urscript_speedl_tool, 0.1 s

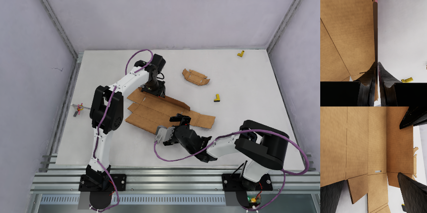R 36 893 422, -50 41 76, 27 -76 59, 84. L -24 886 572, 10 98 19, 43 -21 88, 2. Camera 946, -3 87 50, 100 4 0

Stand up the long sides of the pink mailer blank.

speedl(in_tool([-0.008, 0.077, 0.008, 0.32, 0.11, 0.33]), a=5) # right
rq_move(0) # right
speedl(in_tool([-0.002, 0.003, 0.001, 0.00, 0.00, 0.00]), a=5) # left
rq_move(255) # left
